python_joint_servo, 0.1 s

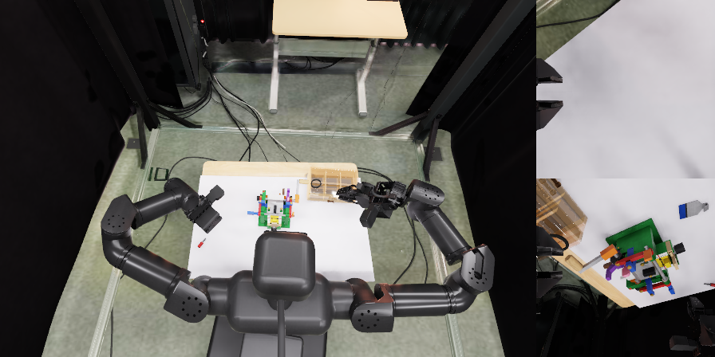R joints -128 -86 135 -108 -1 -43 34, 403 -241 277, 31 71 -64, 34 55 77, 13. L joints -115 64 -137 -117 108 59 22, 349 323 67, 12 3 -99, -63 -77 -10, 17. Camera -88 36 1337, 46 1 -89, 3 -100 1
right.servo_j([-2.231, -1.503, 2.357, -1.889, -0.012, -0.744, 0.594])
right.gripper.move(0.013)
left.servo_j([-2.005, 1.114, -2.393, -2.039, 1.883, 1.036, 0.387])
left.gripper.move(0.017)

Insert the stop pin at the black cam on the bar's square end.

left.servo_j([-2.027, 1.162, -2.427, -2.055, 2.021, 1.106, 0.489])
left.gripper.move(0.016)
